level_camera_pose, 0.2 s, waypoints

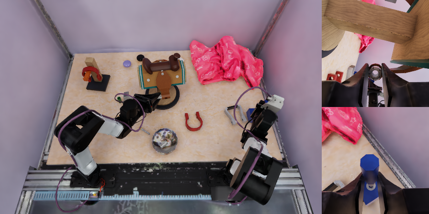R 447 828 456, 48 18 86, 87 0 -49, 22. L -40 824 521, 49 19 85, -7 -97 25, 19. Camera 951, -3 87 49, 100 3 0
R612707364548518586587500451022 L490706380549519585493403525019

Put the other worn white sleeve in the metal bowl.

R611709363548519585587500451009 L490706380549519585493403525008
